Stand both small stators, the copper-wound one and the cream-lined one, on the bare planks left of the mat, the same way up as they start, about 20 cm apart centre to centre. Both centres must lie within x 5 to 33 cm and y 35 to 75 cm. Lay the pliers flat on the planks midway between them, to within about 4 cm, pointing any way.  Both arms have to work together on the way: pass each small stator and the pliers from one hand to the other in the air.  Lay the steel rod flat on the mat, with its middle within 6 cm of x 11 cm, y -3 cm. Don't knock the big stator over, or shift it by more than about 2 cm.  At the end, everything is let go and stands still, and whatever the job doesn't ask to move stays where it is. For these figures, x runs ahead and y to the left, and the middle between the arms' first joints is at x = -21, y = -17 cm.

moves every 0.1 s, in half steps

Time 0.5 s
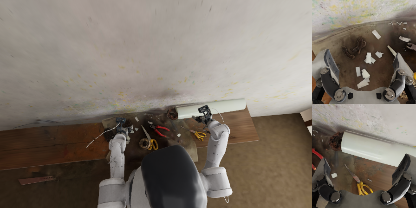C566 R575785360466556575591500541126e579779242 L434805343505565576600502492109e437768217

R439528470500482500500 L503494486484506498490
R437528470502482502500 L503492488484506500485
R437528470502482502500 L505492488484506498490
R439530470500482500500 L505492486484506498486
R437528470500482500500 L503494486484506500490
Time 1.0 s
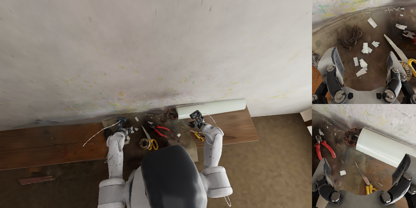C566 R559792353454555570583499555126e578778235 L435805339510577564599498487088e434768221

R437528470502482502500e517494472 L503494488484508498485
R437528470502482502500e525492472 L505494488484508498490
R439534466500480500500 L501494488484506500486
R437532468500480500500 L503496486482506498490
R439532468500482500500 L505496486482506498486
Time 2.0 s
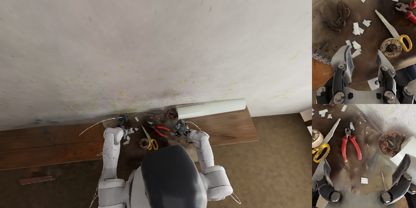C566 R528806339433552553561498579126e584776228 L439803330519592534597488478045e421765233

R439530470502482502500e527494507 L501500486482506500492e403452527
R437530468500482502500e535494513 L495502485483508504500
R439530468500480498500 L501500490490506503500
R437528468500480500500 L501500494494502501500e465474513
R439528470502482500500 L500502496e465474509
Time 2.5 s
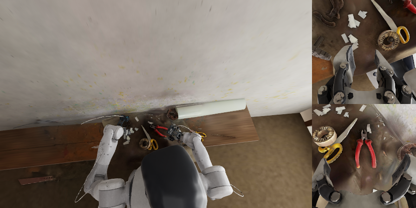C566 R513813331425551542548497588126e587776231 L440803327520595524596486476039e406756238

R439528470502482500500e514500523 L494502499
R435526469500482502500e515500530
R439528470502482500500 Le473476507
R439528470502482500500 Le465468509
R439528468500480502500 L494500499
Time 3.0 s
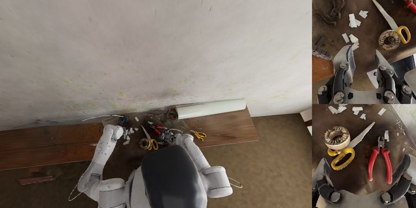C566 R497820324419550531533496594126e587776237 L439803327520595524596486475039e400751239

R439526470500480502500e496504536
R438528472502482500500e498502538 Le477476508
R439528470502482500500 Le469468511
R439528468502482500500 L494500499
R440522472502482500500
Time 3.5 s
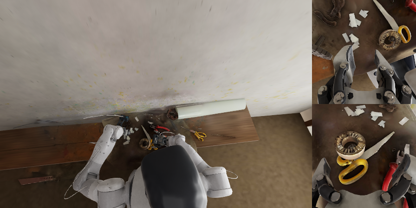C566 R482827316415549518518494598126e584778244 L439804327519595524596486475039e395747240

R450518475500484500500
R462514482500488502500e493500531 Le477472510
R467512485500492502500e499498530 Le473466511
R475512488502492498500 L494500499
R479510488502492500500
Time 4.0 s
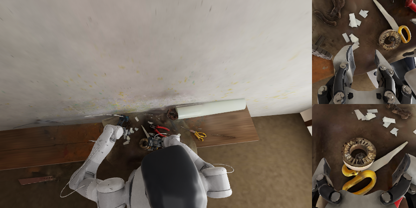C566 R473830312413549511509493599126e581778250 L439804327520595524596486475039e392743242

R483506492
R485506492500496500500 Le487480509
R486504495 Le485476511
R486502495500496500500e502498518
R487504493e502496520
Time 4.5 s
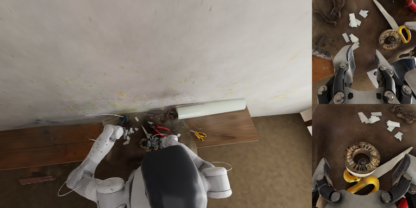C566 R470831310413548508506493600126e580778253 L439803327520595524596486475039e390740243

R490506495500496500500
R494504495
Le493490505
Le493490505
hold
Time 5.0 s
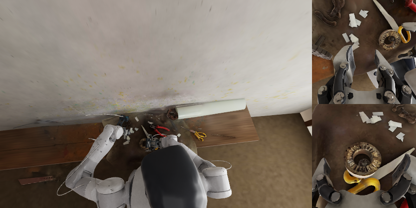C566 R469832310413548507505494600126e580778255 L439803327520595524596486475039e390739243

hold
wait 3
R496506500
R494510501500500498500
R488522503500500496500
R483528504501500494500
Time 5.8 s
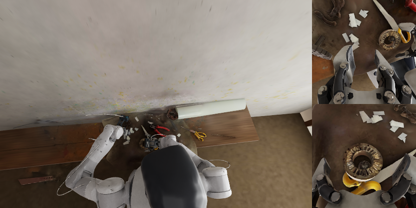C566 R467835310413549507504494600126e577778256 L439803327520595524596486475039e390739243

R484530500
R486528503
R490526501
R492524501
R492524501
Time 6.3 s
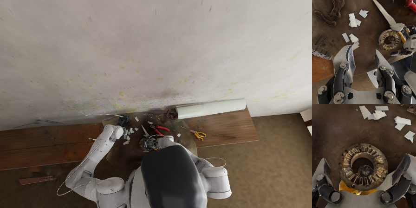C566 R463841310414550506504494600126e573778258 L439803327520595524596486475039e390739243

R492524501
R496518502
R498512502
R500506502502500498460
R500502500502500498460
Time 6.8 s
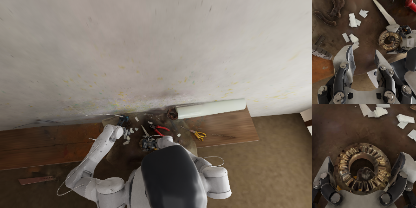C566 R462844310414551507504493600108e571778259 L439803327520595524596486475039e390739243

R500502500500500500460
R502504498500500500460
R502504498500500500460
R502502498500500498460
R502496498
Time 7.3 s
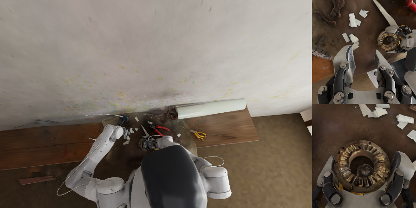C566 R462844310414551507504493600102e571778259 L439803327520595524596486475039e390739243

R502488498
R502468498
R498450504
R493436507
R493432507
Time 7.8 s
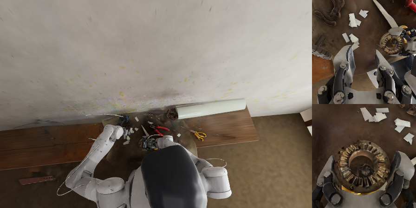C566 R463837309415553506503494600102e573778257 L439803327520595524596486475039e390739243

R495448506
R493460507
R497478506
R497484506e507498509
R497488506e505498509
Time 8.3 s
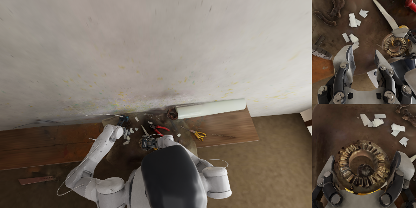C566 R463832309415552506504494600102e575778256 L439803327520595524596486475039e390739243

R495486506
R493486505
R493486505
R495486506
R495486506
R493486505
R495488506
R495488506
R495486506
R495486506
R493480509502504504490 L502502500
R492474515503508506490 L506502501
R489460527505516511490 L512502501500498500500
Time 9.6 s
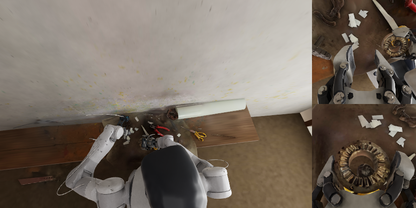C566 R463831311415551510508493599102e575778255 L440804327519595524596486476039e390739244

R487450533507524513490 L514500499500496500500
R484444543507530513490 L518500498500496500500e499494512
R481444548507532515490 L520502500500496500500e499492514
R480448556509534515490 L520502500500496500500
R483454553509530515490 L518502498
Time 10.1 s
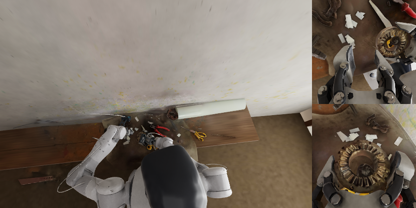C566 R460821322417542536535489593102e571779249 L444804327519595525597486480039e390739246

R485464535505520511490 L514500499500498500500
R489472531503516508490 L512500501
R491474533503516508490 L514500499500498500500
R491474531505516509490 L512502499498496500500e499492510
R492478523505510507490 L510502499e495490512
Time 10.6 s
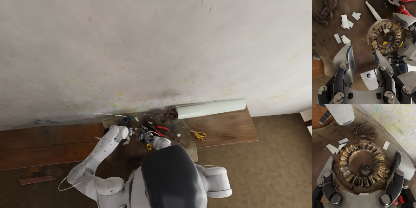C566 R458817329421537548548489587102e567780247 L447804327518595525597486483039e391739247

R494480518504508504490 L508500501
R496480520504508504490 L510502499500496500500
R494478518503506506490 L512502499
R495482510504504504490 L514502499500498500500
R497484508 L514502499500496500500
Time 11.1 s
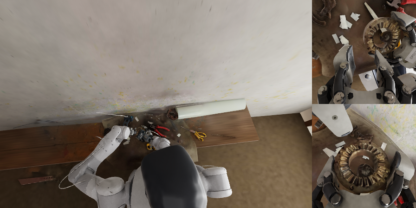C566 R458816331423536553552489585102e565780247 L450804327517595525598486486039e392739249

R497484506 L512500499
R495484506 L508500499e497492508
R495484506 L506502499e495490510
R497484506
R497484506
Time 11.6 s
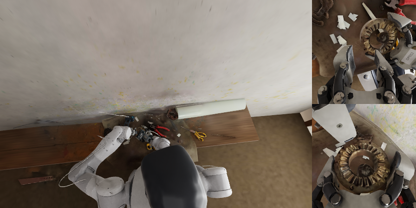C566 R457816331423536553552489584102e565780247 L452804327517595526598486486039e392739250

R497484506
R497484506
R497484506
R497488506
R498492504
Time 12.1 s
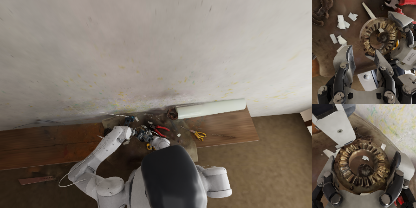C566 R457815332423535553553489584102e565780247 L452804327517595526598486486039e392739250

R500494504
R500496504
R500496504
R500496504
R500496502
R500496502
R500496502
R500496502
R500496502
R500496502
R500496502
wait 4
L502504502
L504508504
L505518507502500502500
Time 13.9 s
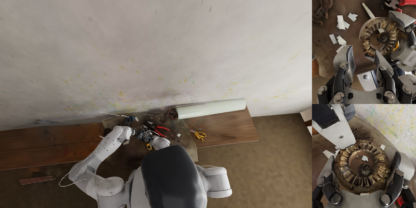C566 R457815332423534553553488584102e565780247 L452805328517595526598486486039e392739250

L505524511504500502500
L507528507
L505528507
L506528505
L504524504
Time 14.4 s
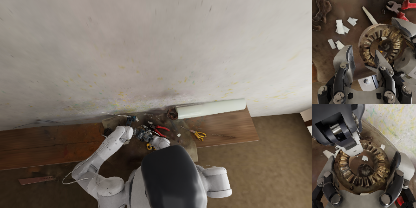C566 R457815332423534553553488584102e565780247 L453811330516595527598487486039e394742252

L502518502
L502516502
L504516502
L504518502
L502514502
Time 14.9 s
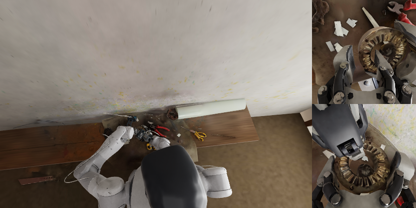C566 R457815332423534553553488584102e565780247 L454815331516595527598487486039e396743252

L502512500
L502510500
L502508500500500502462
L500506500500500502462
L500502500500500500476
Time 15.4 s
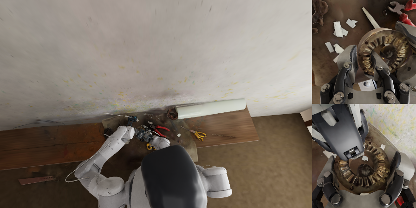C566 R457815332423534553553488584102e565780247 L454816332516595527598488487025e397744253

L498502500500500500477
L500502498500500500477
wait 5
R498500500500500500525
R498500500500500500525
R500502500498500500520
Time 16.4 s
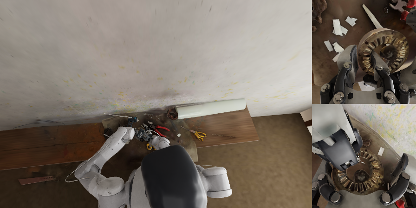C566 R456812333422532554553488584123e564779247 L454817330515595526598488487025e397744252

R507518495496500496505 L499492508
R507520495 L501492508
R507522495 L501494508
R507522493 L501494506
R513518489 L501494506
R520514484 L501494506
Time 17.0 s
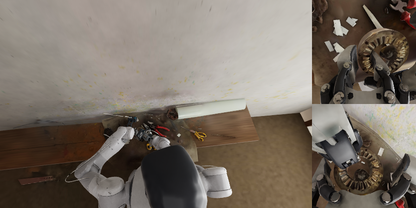C566 R457811332422532554553488584125e566779246 L454817331515595527598488487025e397744252

R535508475 L497492506
R546502466 L493492507
R554508465495500493475 L479486510
R557516467493500493475 L467480511
R560536480487500489461 L449476511
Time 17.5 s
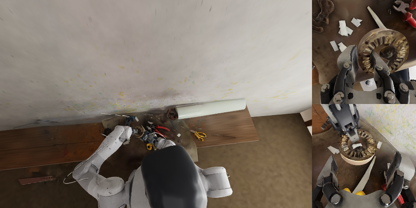C566 R468809327422535553553490584097e574779240 L449815332516595527598487486025e394742251

R559552490484502482473 L443474506502496500490
R559562498484502480461 L440478492502492500490
R559568498484502482473 L444484478500490500490
R562572500482502480469 L445490466500490500490
R560574500480502478481 L445492464500488500490
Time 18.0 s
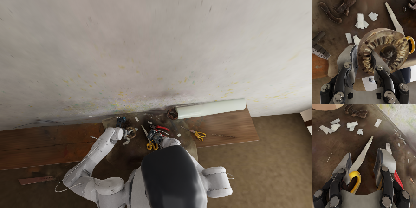C566 R479819327428549549553493585046e579779240 L435811329514595528599488493025e388736244

R564566502482502480490 L441496464500486500490
R568560503482502480500 L441498468500488498490
R574556503482502478500 L436500474500488500490
R574548503482502480500 L434500477500486500490e486478460
R572540503484502482500 L434502479500486500490e489478465
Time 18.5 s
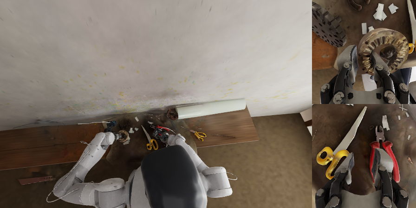C566 R495830329438567541554499584036e583778242 L418811320511595529599487506025e382727233

R568536505486502483500 L432502481500486500490
R552530501489502487500 L427504483500486502490
R538524500491500489500 L427504483500486502490
R525522494493500491500 L430504481500488500490
R517518496496500496500 L428504481500488500490
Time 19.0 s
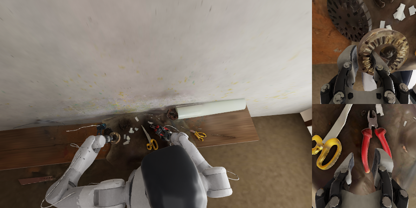C566 R503832330442573537554500584036e586777244 L401812316508595530598486517025e379720227

R513518491 L426504481500486502490
R513520491496500496500 L428504481500486502490
R513520491496500496500 L428504481500486500490
R513520489497500494500 L428504481498486500490
R513520489497500494500 L426504481498486502490
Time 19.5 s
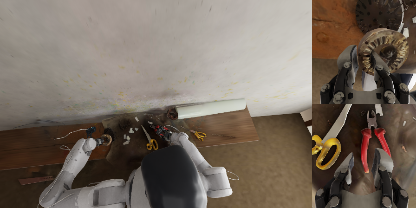C566 R503832331442573537554500584036e586777244 L384813311505595530595486528025e377713224

R511518489496500496500 L425502483500486502490
R511518489 L430510479500486502490
R511518491 L434516475500486502490e501498488
R511518491496500496500 L443528468500486500490
R511518491496500496500 L449534467500486500490
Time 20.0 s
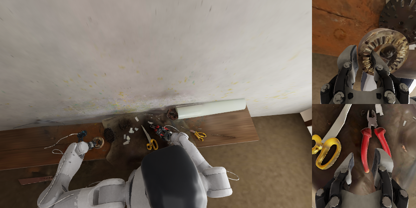C566 R503833330442573537554500584036e586777244 L370816306502595531591486538025e377711222

R511518491496500496500 L454540461498486500490
R511518491496500496500 L456542461500486500490
R511518491496500496500 L472528475500490500490
R509514493 L476524478498492500490
R505510494 L474526481500492500490
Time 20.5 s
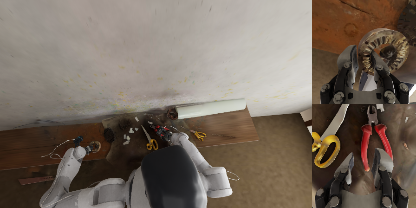C566 R504834330443574537554500584036e586777244 L361826298499595531587486547025e378715221

R502506496 L470528477500492502490
R502504496 L483514486
R502504498 L489514491
R502504498 L489518493500498500490
L489520493
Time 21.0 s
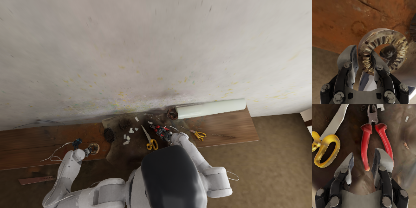C566 R504834330444574537554500584036e586777243 L358830295498595530586486550025e379718220

L490514495500496500490
L490510497
L492508497
L494508499
L496512500
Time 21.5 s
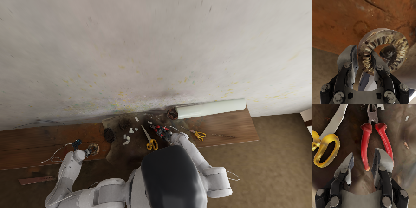C566 R505835330444574536554500584036e586777243 L357833294497595530585486551025e380721220

L496512500
L496506500
L496500500
L496498500
L496498500
L496498500
L496498500
L496498500
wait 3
R496506502 L500504500
